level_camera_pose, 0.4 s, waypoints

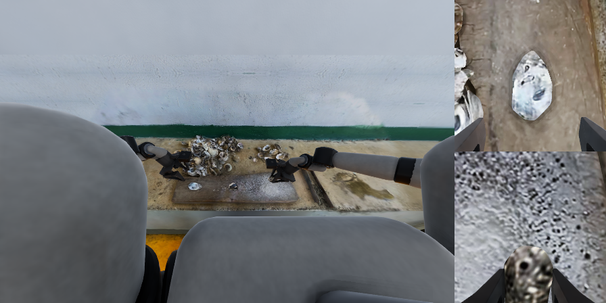R 228 546 341, -43 90 3, 5 -1 100, 28. L -191 482 326, 49 87 -7, -12 -1 -99, 56. Base. Camera 612, 0 72 70, 100 0 0
R557636335457590503505499600028 L452620331549587493488499401056 B500500500

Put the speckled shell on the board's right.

R558640334457590502504500600000 L452621332549587493488499401056
